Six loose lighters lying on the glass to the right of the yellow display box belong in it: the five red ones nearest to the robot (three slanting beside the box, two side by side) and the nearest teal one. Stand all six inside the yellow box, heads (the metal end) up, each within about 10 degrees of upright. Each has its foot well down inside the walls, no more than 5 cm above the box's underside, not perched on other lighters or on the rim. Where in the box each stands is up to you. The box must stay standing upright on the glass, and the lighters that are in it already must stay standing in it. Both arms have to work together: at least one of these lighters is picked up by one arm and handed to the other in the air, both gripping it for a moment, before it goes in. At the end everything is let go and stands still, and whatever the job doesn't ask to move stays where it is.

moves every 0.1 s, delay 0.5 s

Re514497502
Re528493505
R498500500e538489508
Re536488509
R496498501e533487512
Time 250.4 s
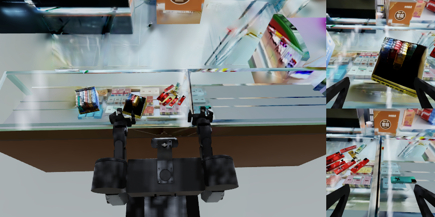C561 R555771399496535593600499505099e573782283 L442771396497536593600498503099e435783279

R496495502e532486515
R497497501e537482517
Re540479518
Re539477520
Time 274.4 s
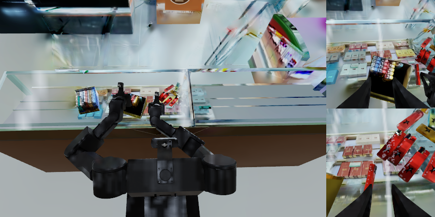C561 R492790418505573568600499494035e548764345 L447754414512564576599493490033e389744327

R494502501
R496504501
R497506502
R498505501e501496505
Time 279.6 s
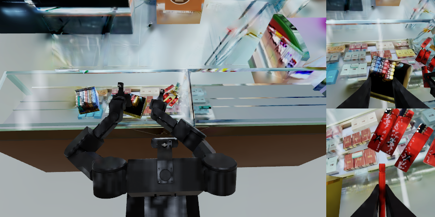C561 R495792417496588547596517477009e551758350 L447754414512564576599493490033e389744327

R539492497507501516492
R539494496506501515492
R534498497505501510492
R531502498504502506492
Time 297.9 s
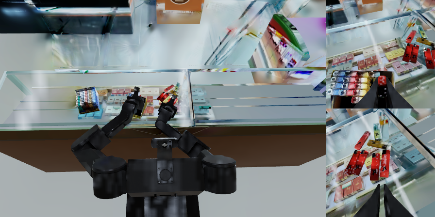C561 R513780412524565572589515457003e554768339 L466769420526557578595501468009e396746334

R508509506e490507490
R501512501497502503500
R499512500497501501500
R501510503
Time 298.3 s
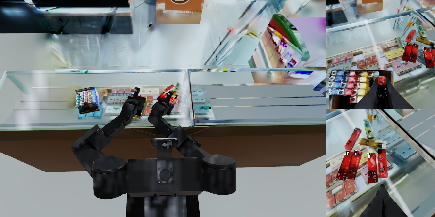C561 R513782415538570560583503444000e543766342 L467769420526557578595500468009e396746333

R503508504
R502508503e495501498
R502507502e495501497
R499506500
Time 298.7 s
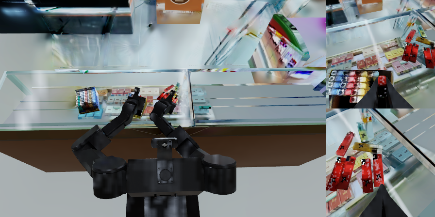C561 R516784418540569560582502442000e542767340 L467769420526557578595500468009e396746333

R497503499
R497503499
R497503499
R497503499
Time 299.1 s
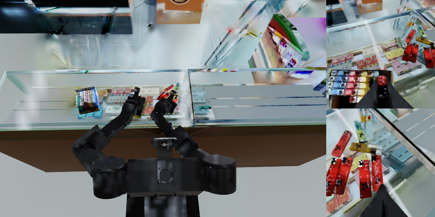C561 R518786420541569559581501442000e542767340 L467769420526557578595500468009e396746333

R498502499
hold
hold
hold
R506504513499499499500 L500509500
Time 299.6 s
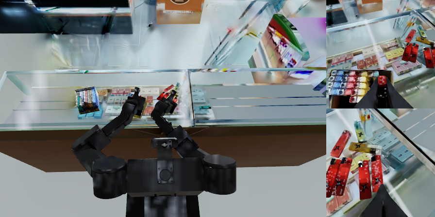C561 R518787420541570558581501442000e541767340 L467769420526557578595500468009e396746333

R511508527499497499500 L501517500
R514504524 L499519500
R511501513 L498520501
R507507505 L498520502
R504511501e505498503 L499522500
R501510499e505498503 L499521499
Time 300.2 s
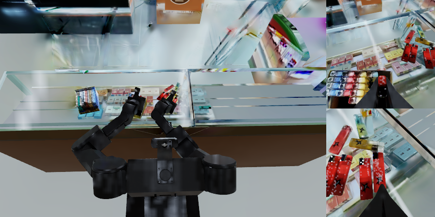C561 R518790422539572558583500444000e541766340 L467770420527556579595500467009e396747333

R502506500501499497500 L499514500
R503510498 L498510500
R502513495 L499507500
R503514493 L499507499
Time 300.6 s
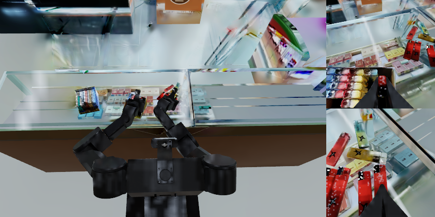C561 R521792427539572558583501444000e541765343 L467776420527556579595500468009e398749332

R512516486 L499506499499500500514
R520517480e525512488 L499505499499500501514
R521517479e526511488 L497501500499500501511
R522516483497500498500 L496498501
